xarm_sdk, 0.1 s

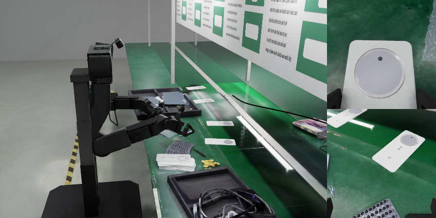R 428 -197 116, 79 43 -44, 47 -88 -2, 99. L 340 130 13, 62 -37 -69, -51 -86 0, 74. Camera 88 -1758 806, 13 93 -34, 99 -14 0
right.set_servo_cartesian([428.0, -196.5, 116.1, -177.8, -63.6, 26.0])
right.set_gripper_position(845)
left.set_servo_cartesian([339.9, 130.2, 12.9, 180.0, -46.1, -30.9])
left.set_gripper_position(633)

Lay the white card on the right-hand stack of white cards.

right.set_servo_cartesian([428.8, -188.5, 123.3, -180.0, -61.8, 36.4])
left.set_servo_cartesian([344.0, 131.0, 9.1, 180.0, -45.6, -30.9])
left.set_gripper_position(567)
